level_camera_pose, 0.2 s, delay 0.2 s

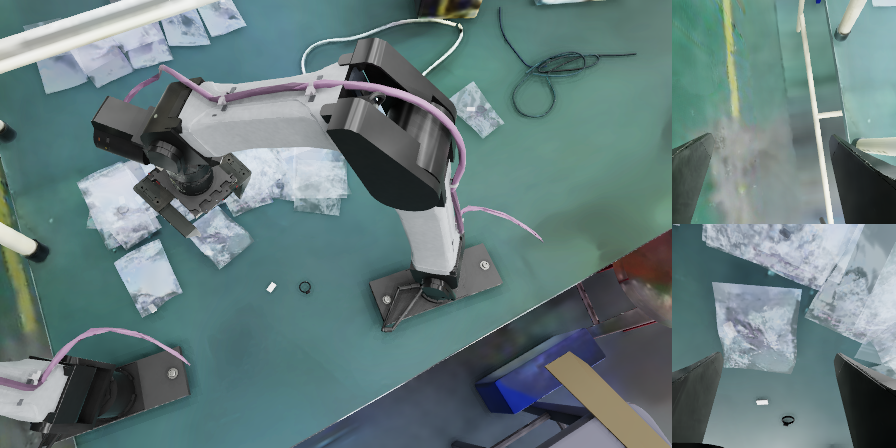R -187 635 285, -20 97 16, 65 1 76, 86. L -667 389 180, -29 54 79, 94 2 34, 87. Camera 709, 1 92 38, 100 -1 0
R453659321480597516565501576086 L333597295471554579594502534087

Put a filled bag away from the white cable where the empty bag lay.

R453663317482597516567500574087
